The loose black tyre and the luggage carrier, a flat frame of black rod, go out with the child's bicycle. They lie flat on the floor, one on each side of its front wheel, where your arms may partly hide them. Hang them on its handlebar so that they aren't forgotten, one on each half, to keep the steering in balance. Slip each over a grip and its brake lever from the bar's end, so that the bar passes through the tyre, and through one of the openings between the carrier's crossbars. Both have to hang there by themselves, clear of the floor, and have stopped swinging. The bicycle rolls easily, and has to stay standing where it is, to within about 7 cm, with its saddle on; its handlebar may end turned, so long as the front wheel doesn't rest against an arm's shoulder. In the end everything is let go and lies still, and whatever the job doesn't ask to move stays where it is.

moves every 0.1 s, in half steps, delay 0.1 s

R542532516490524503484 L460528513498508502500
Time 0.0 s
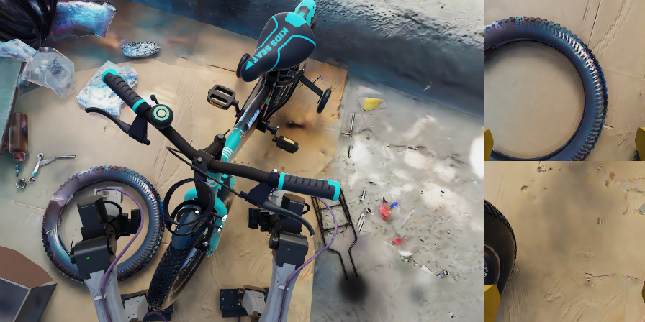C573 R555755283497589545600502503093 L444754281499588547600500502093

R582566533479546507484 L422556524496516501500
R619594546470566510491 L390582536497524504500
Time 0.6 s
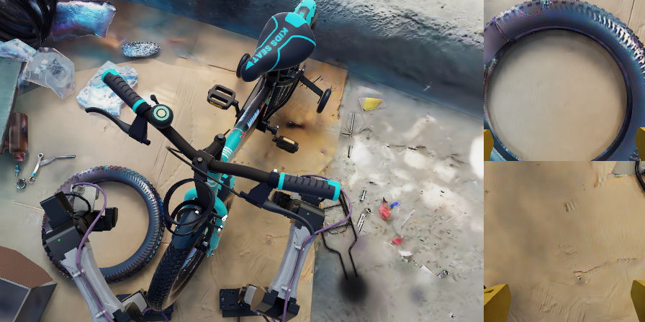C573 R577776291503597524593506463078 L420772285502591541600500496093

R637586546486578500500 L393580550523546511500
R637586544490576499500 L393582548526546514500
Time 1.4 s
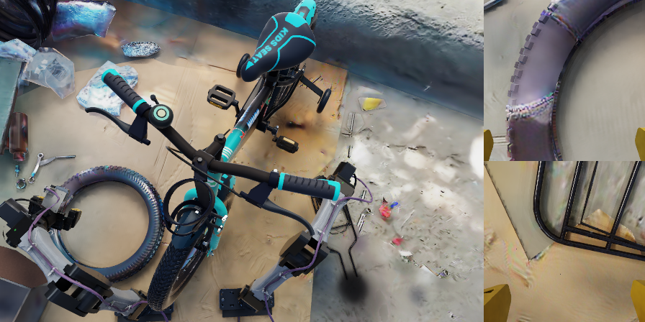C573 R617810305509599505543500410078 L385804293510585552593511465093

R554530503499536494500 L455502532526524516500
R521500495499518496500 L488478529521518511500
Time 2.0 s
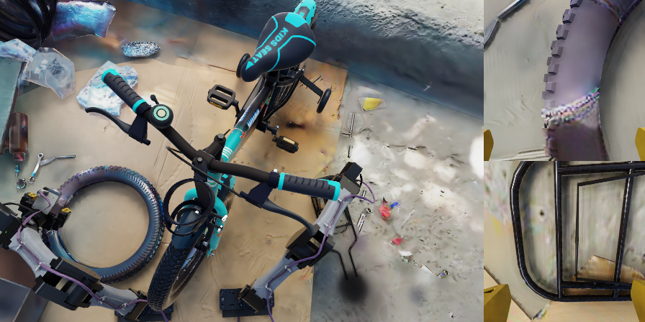C573 R626817307512599504525501403078 L376808296509580560588522458093

R503500492 L503492506
R497504492 L503496504
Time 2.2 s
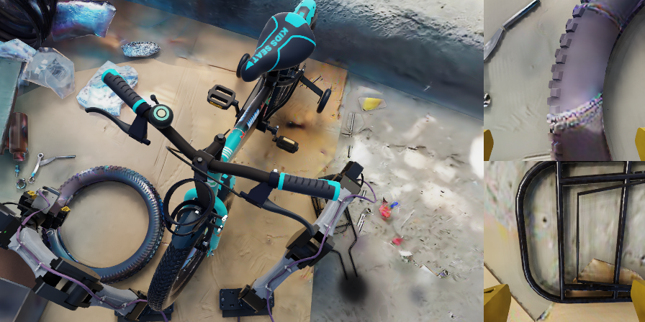C573 R627816308514599504524501403078 L376807297509578562588523458093

R495504491 L504502501
R495506493 L504508497
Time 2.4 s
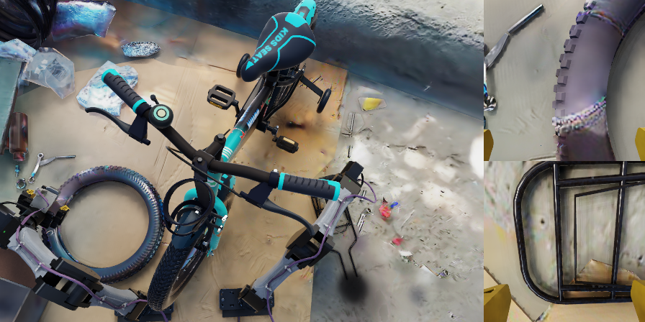C573 R627816307515599503523500403078 L375806298509577563587524457093

R495506495 L504508497
R496506497 L504508497
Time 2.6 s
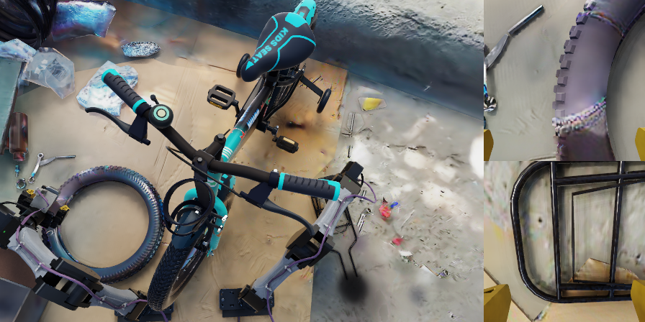C573 R627816307514599503523499403078 L375806298509577563587524457093

R498504500 L504508497
R498504500 L503508496
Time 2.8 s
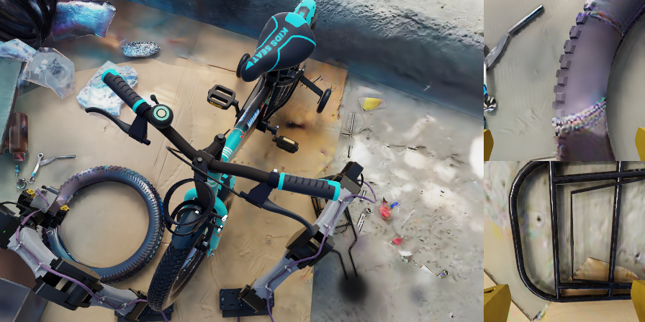C573 R626816307514599502523499403078 L375806298509577563587524457093

R498504500 L502506498
R500504500 L502506498
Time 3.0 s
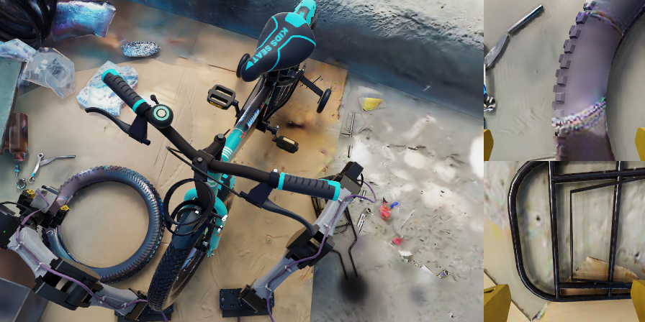C573 R626816306514599502523499403078 L376806298510577563587524457093

L502502498
hold
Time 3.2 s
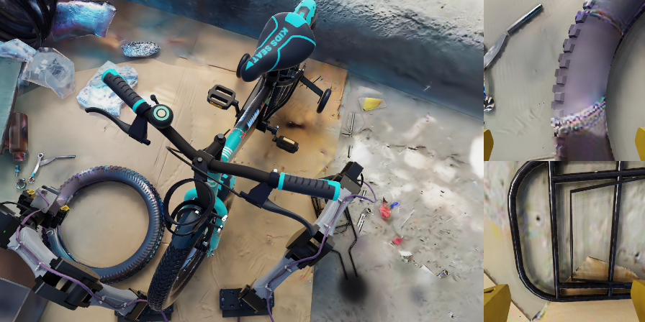C573 R626816306514599502523499403078 L376806298510577563587524457093

hold
hold
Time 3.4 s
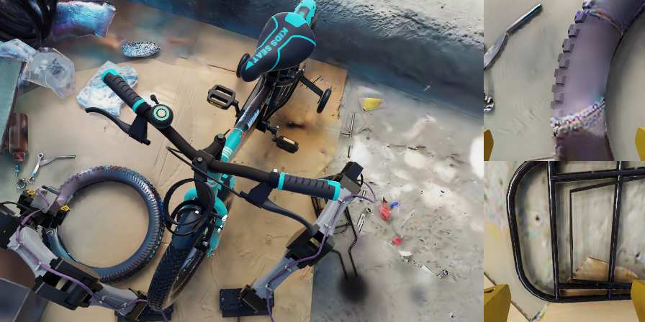C573 R626816306514599502523498403078 L376806298510578562587523457093

hold
R501514492499500508500 L508522501
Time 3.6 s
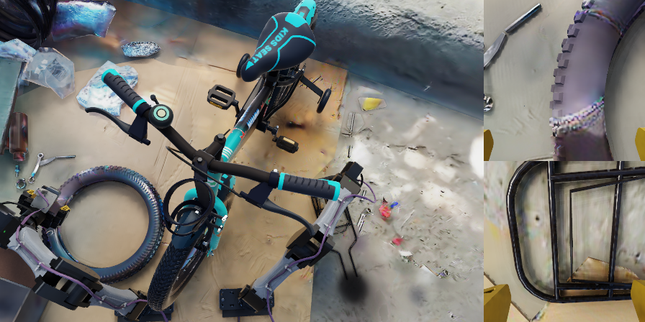C573 R626816306514599501523498403078 L376807297510578562587523457093

R502530484498500514500 L516542502
R503542476497500522500 L517562506
R503546474497500524500 L513566512
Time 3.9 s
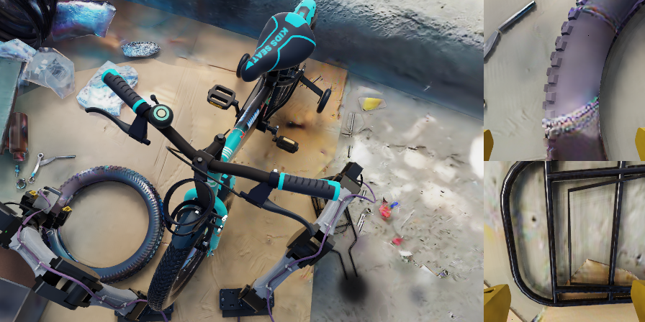C573 R627820305510599499523497403078 L379811297513578561588520456093

R501530480499498520500 L498546516503498506500
R495518491502498514500 L492540517503496506500
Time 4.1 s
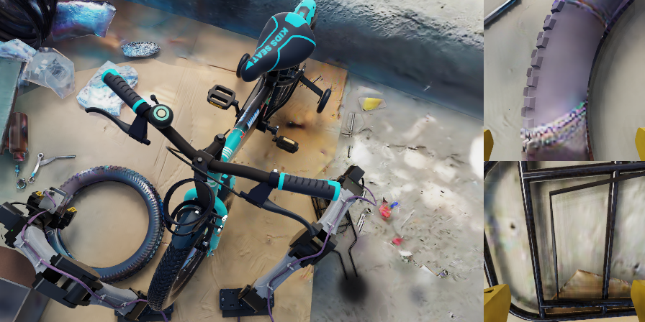C573 R628824302506600497522496402078 L380815298513578561588519456093

R490510501505496511500 L490534515503496506500
R491510505505498509500 L492536513503496506500
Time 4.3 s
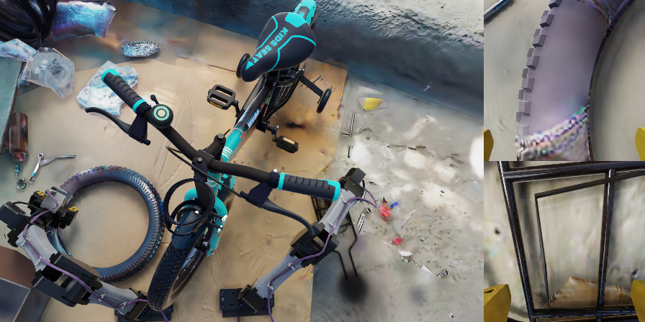C573 R628825302504600497522496403078 L379816298513578561588520456093

R492514503505498509500 L495538509
R494514503503498508500 L495532507
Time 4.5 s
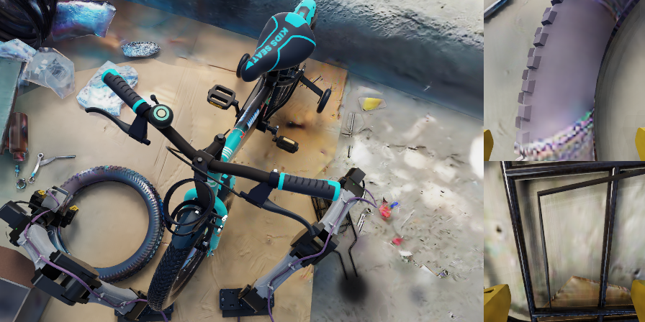C573 R628825302504600497522497403078 L379818299512578562588521456093

R494518503503498506500 L495522507
R496520501503498506500 L495516505
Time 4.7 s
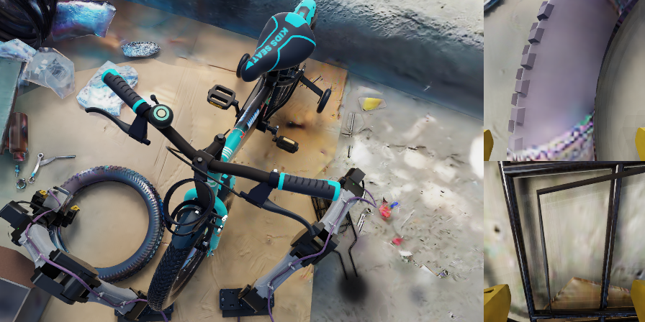C573 R627826302503600497523496403078 L379820300512578562588521457093

R496520503505498507500 L496512501
R496524503505498507500 L498514500
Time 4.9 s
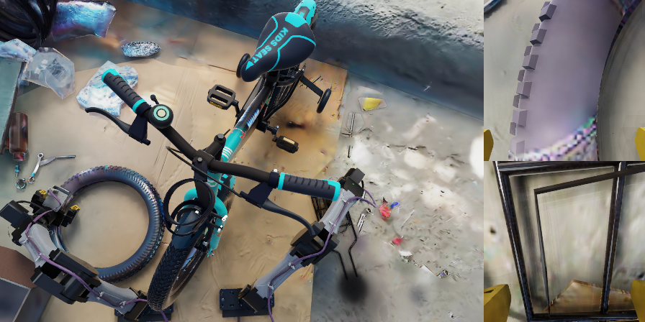C573 R627827302503600497523496403078 L379820300512577562588522457093

R496524503505498507500 L498514500
R496522501503500506500 L498514500
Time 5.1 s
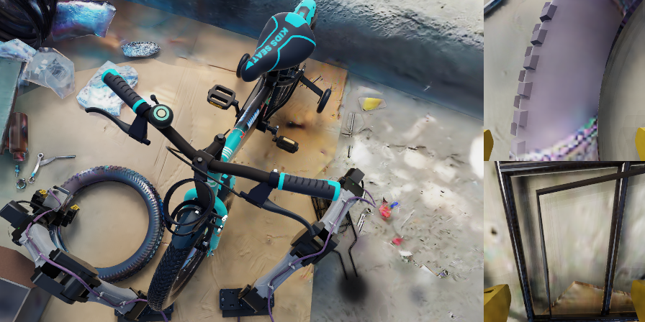C573 R627827302502600497523496403078 L379820300511577562588522457093

R496516501503500506500 L498510502
R496516501503500504500 L496504501
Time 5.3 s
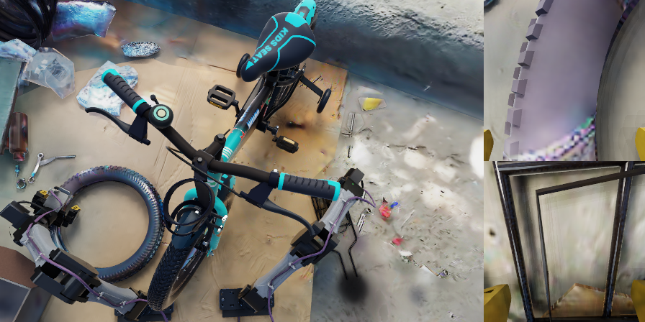C573 R627828302502600497523496403078 L379821300511578562588522457093

R496516501503500504500
R496516501503500504500
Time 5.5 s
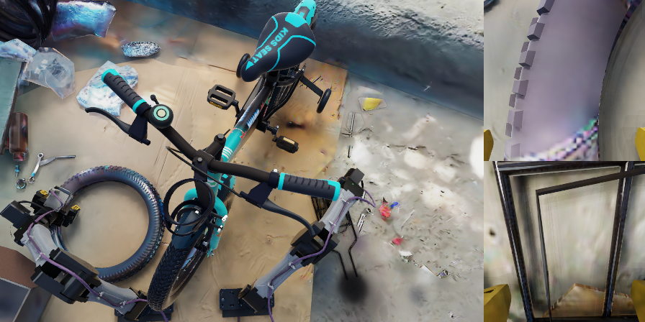C573 R627828302502600497523497403078 L379822300510578562588523458093

R496516501503500504460 L500502500498500500460
R496516501501498504460 L502502498498500500460
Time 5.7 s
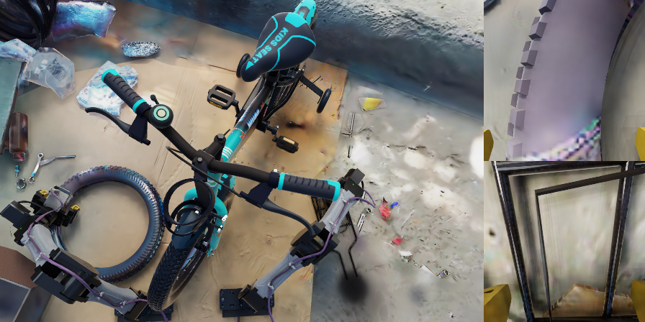C573 R627828303501600498523498403070 L378822300509578562588523458084

R497514496497498504460 L502502498498502500460
R497514496499498504460 L502500500500502498460
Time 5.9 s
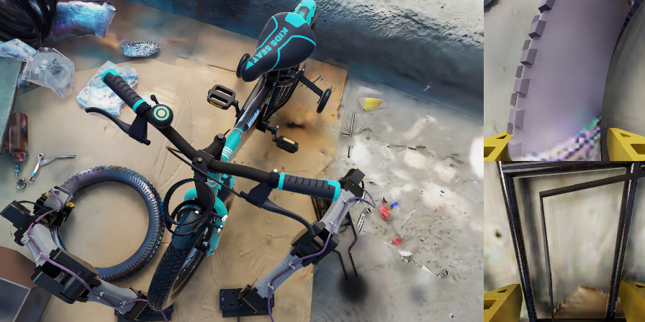C573 R627828303501600499523499403062 L378822300509578562588523458051

R497514496499498504460 L502500500500502500460
R497514496 L502498500500502500460
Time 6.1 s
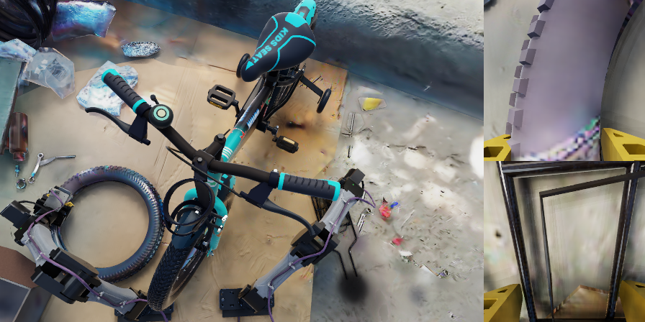C573 R627828303501600499523499403062 L379822300509578562588523458046

R497514496 L500498500500502500460
R497514496 L502498500500502500460
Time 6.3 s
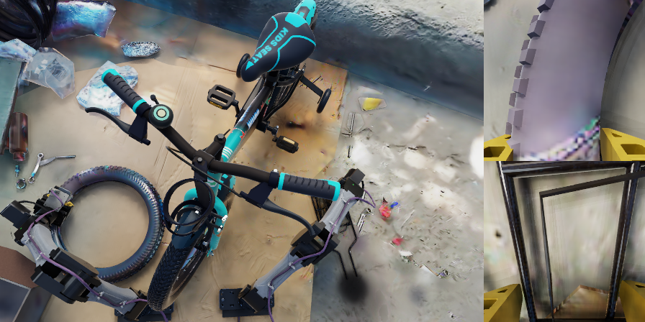C573 R627828303501600499523499403062 L379822300509578562588523458044

R497514496 L500498500500500498460
R497514496
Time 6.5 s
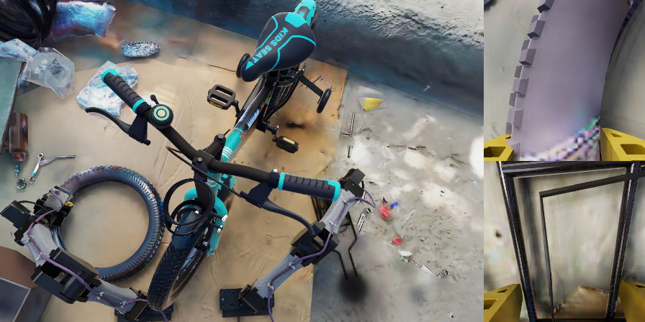C573 R627828303501600499523499403062 L379822300509578562588523458044

R497514496
R497514496
R497514496
R497514496
R497514496
R497514496
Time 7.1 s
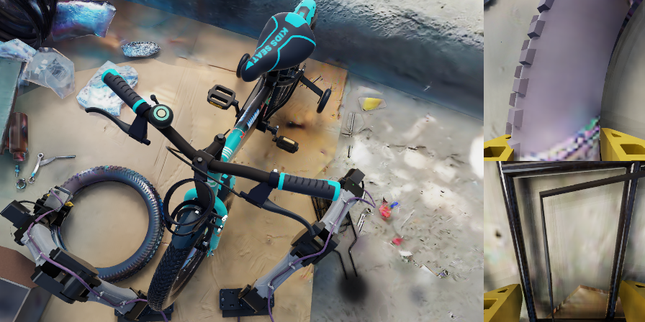C573 R627828303501600499523499403062 L379822300509578562588523458044

R497514496
R497504496498498502490 L499496504500500498490
R498496498498500500490 L499496504499500496490
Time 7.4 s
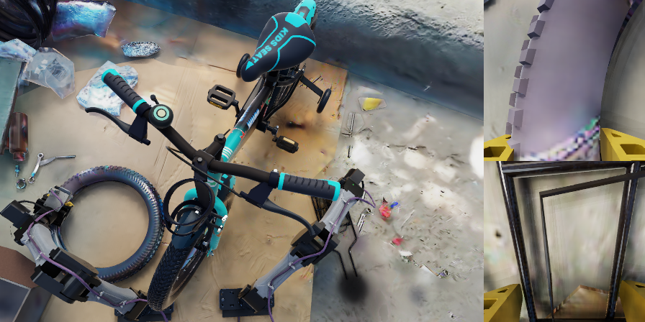C573 R627828303501600499523499403062 L379822300510578562588522458044

R496474497501498496490 L499494508495500489490
R494454497501496494490 L500490512494498485490
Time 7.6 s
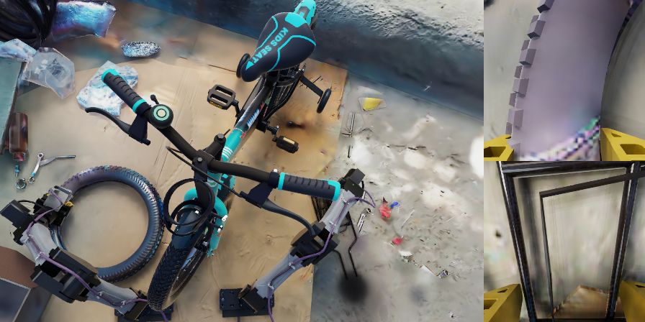C573 R627828303501600499523499403062 L378822300511579561588521457044

R491422495506492489490 L506480519491494477490
R485388492508488485490 L513472522488490466490
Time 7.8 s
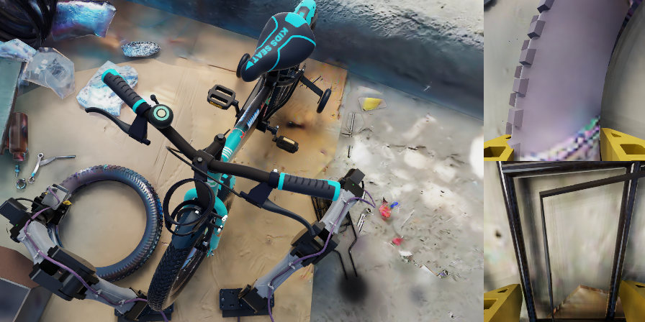C573 R627828303501600499523499403062 L376822302511579560587521456044

R479344487519482480490 L529454524488482454490
R477300491530476474490 L543438524487472442490
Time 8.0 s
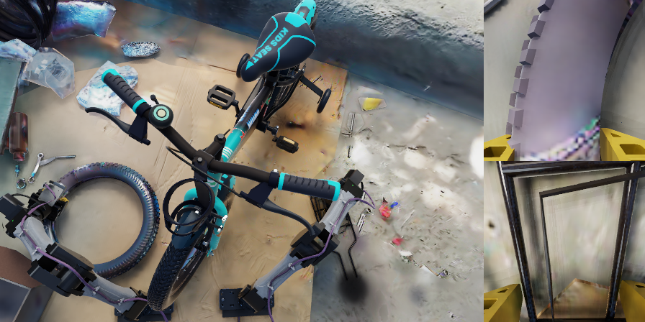C573 R626827301501600499525499403062 L373822305512580559587520455043

R471262490547470464490 L562422522489462430490
R469244492558464455490 L571414525492454422490
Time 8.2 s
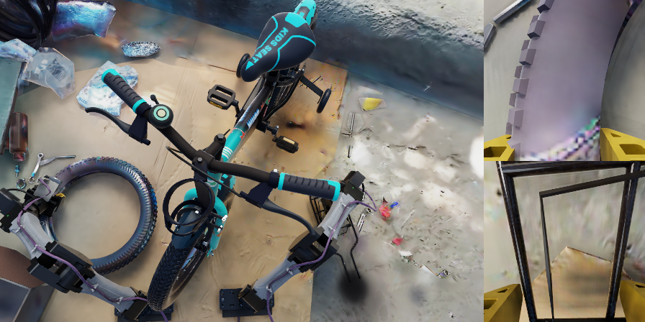C573 R623818299502600503529503404062 L372818308513580558590515459043

R461252489569460451490 L575410528497450417490
R463268491574456447490 L576406532501448415490
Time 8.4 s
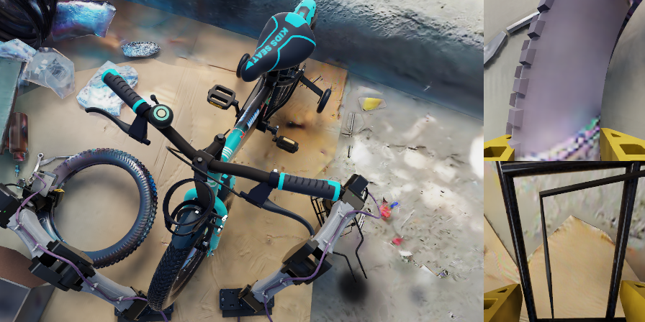C573 R619802297508598515537512408062 L373814310515580558594506467043

R466290496578456442490 L572400536505448414490
R474300497583458436490 L569392539509450416490
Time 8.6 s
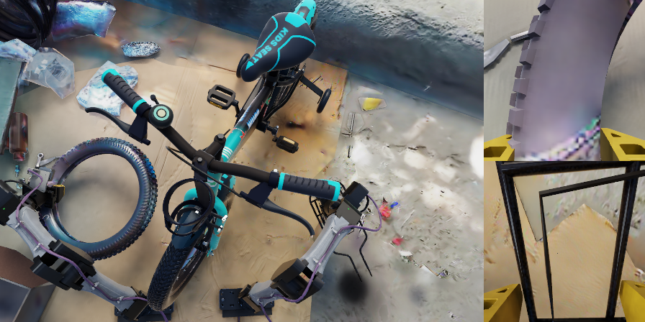C573 R613789294512594530547521414062 L375810312518578560597494478043

R478304501586460429490 L567382541513452417490
R481298506589460423490 L567372543517454417490
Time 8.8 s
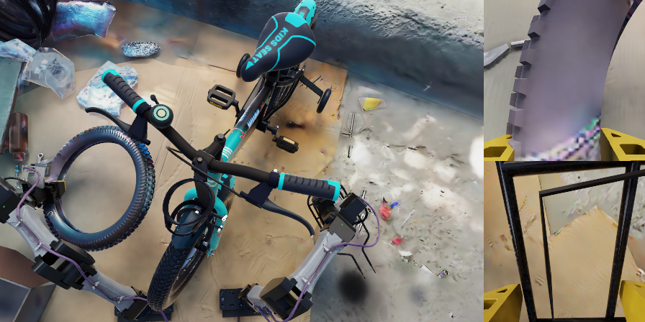C573 R609781291516588545555529422062 L377807315520576562598482490043

R482288512592462415490 L567362541519456418490
R482278512595464410490 L567348543521458418490
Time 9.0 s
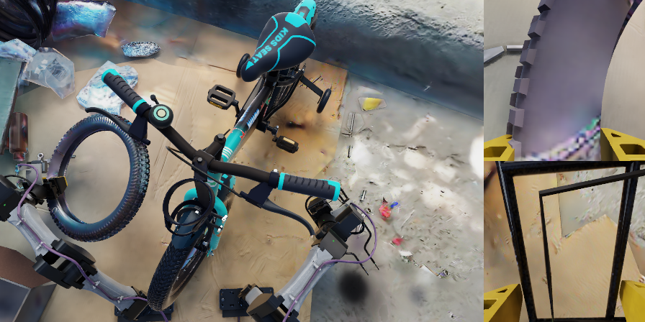C573 R606775288521579558563534431062 L379805317523574564595469502043

R479270507595464404490 L565332545524462423490
R475260503596466398490 L562316547528464425490
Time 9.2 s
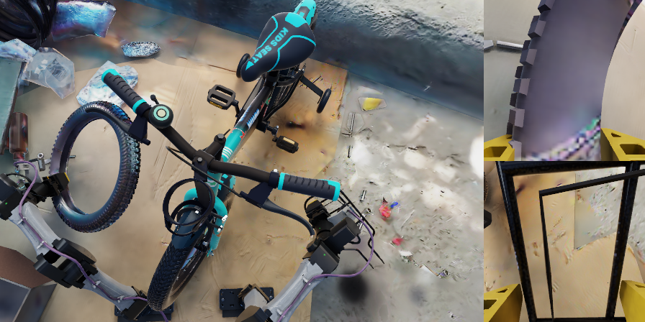C573 R603769287525566570571537440062 L381804319526571565588455514043

R468248496597468392490 L563302545530470427490
R459236489596468385490 L565290543531472429490
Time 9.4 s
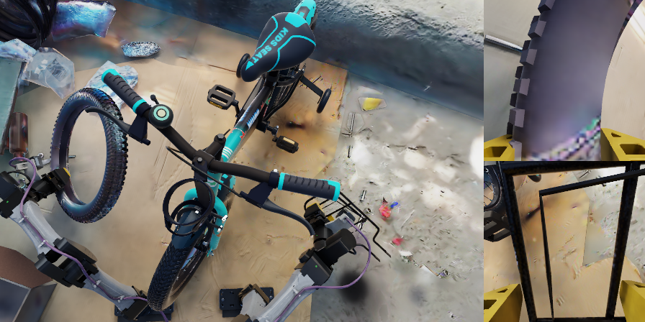C573 R602762286528552581578537449062 L383802321529568567577442525043

R445224477596468382490 L563278543533478432490
R432214465595470375490 L566274539535482434490
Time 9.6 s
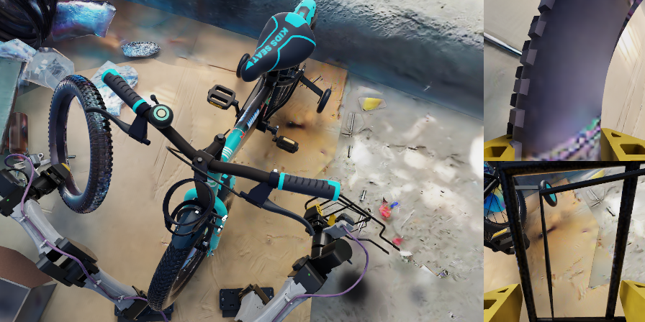C573 R601754285530535589585533458062 L385798323532564569564431534043

R412206450594470371490 L568270537535486436490
R393204438592472369490 L570272533534488438490
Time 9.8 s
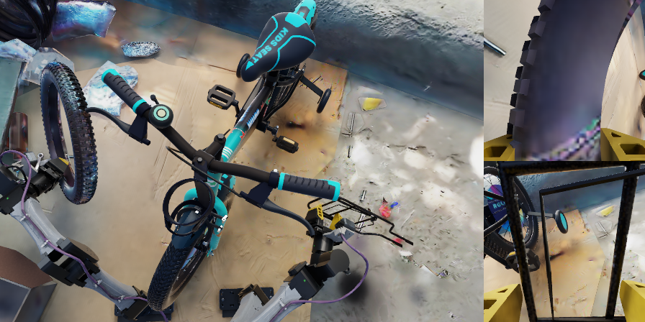C573 R600744285530516594591525467062 L387792326535559572549423540043

R375202425590472367490 L572266532534492440490
R356206415586472366490 L573258530534496444490
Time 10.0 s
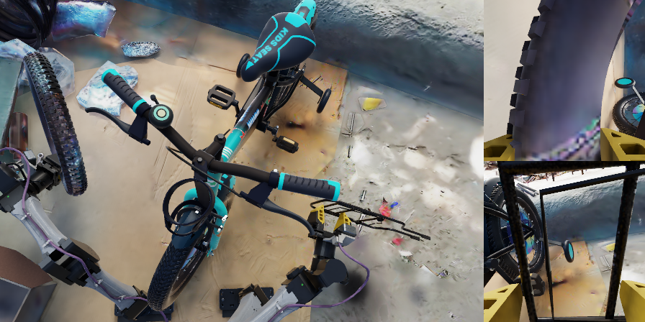C573 R598732283526497596596514474062 L390788328539555574531416545043

R339210404582472364490 L576240532539500451490
R324212396579472361490 L581230531542506455490
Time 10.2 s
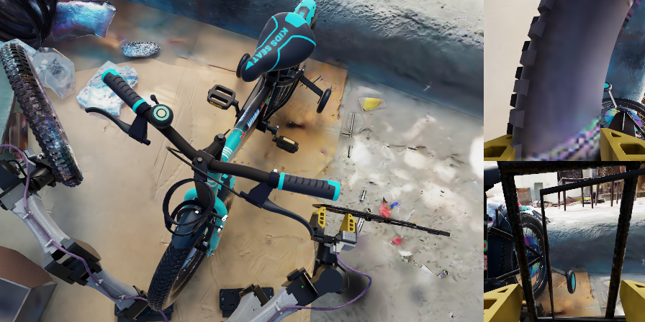C573 R595719281519479596598500481062 L393781331543550575513414550043

R312212395573474358490 L587234528549512468490
R302220391571476356490 L588234524553516479490
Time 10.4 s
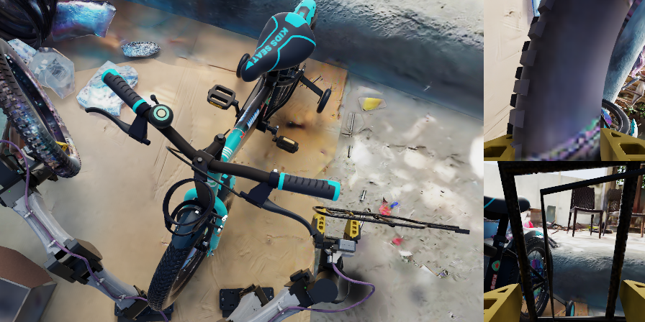C573 R590705278507464593598484486062 L397772334546543577496414551043

R302258395564482365490 L583248517559518496490
R307306400556486378490 L573250510565518513490
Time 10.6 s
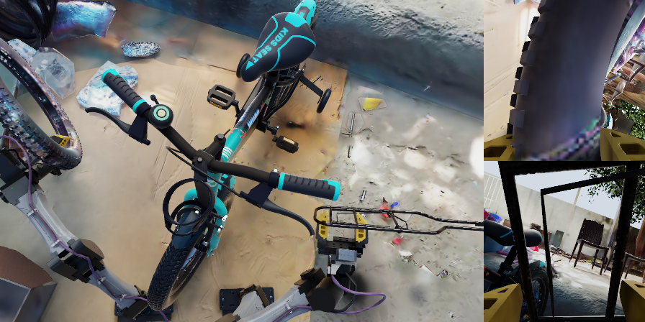C573 R583686274490453588591460488062 L402766337551537577483416552043

R332360413545490401490 L563254500573518528490
R363394425536492422490 L557252493580518539490
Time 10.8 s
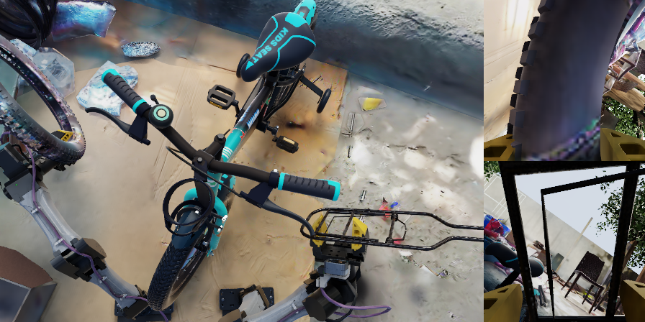C573 R573672269473448581577437486062 L405762339554534577475419553043

R401432443527494451490 L546270486579518545490
R431458457520496474490 L541282479576516548490
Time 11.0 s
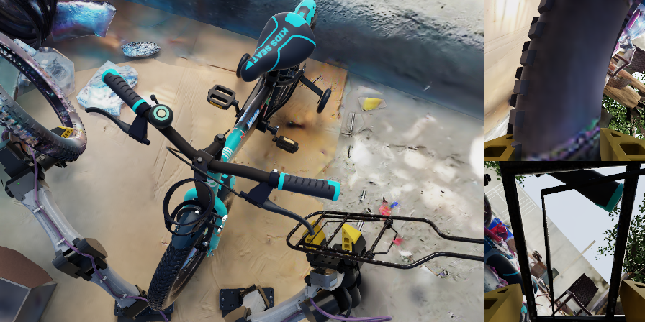C573 R565666265461450577563424483062 L407759341555531578473419552043

R452472467513496492490 L537292477576516550490
R463472473512498498490 L536304474574514550490
